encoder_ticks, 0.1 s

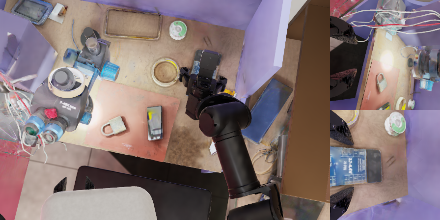R joints -26 -17 33 -81 -61 43 -45, 552 -141 0, 57 -4 -82, -6 -100 1, 92. L joints 43 41 -52 -121 18 -18 70, 140 175 66, 80 20 -57, 25 -97 0, 57. Camera 197 -81 1254, 16 3 -99, 19 -98 0
1755,1852,2428,1130,1350,2541,1531,92,2534,2515,1461,674,2248,1839,2847,57

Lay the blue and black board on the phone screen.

1755,1852,2428,1129,1350,2541,1532,52,2534,2515,1461,674,2248,1839,2847,58
